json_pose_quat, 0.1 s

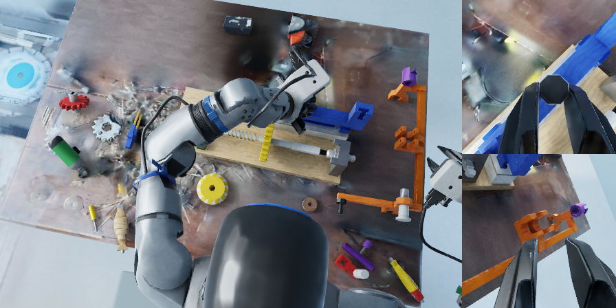R 287 -266 157, 72 46 -52, 69 -37 62, 23. L 363 -40 122, 47 -52 -71, -73 -69 2, 18. Camera -1 41 859, 31 6 -95, 19 -98 0
{"right": {"position": [0.287, -0.266, 0.157], "rotation": [0.060, 0.671, 0.558, 0.484], "gripper": 0.023}, "left": {"position": [0.363, -0.040, 0.122], "rotation": [0.156, 0.851, -0.363, 0.345], "gripper": 0.018}}

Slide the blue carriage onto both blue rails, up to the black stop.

{"right": {"rotation": [0.060, 0.671, 0.559, 0.484]}, "left": {"position": [0.364, -0.042, 0.121], "rotation": [0.160, 0.850, -0.359, 0.351], "gripper": 0.003}}
